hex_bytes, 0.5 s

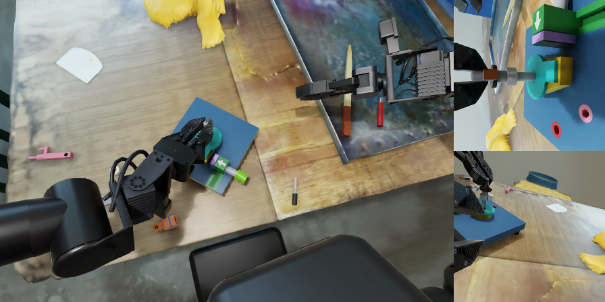R 187 538 329, -87 48 10, 49 82 31, 35. L -52 544 246, 39 49 78, -89 0 45, 13. Camera 709, 0 95 32, 100 0 0

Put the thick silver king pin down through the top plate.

800800800800800800A858397FF81A800800800FFF
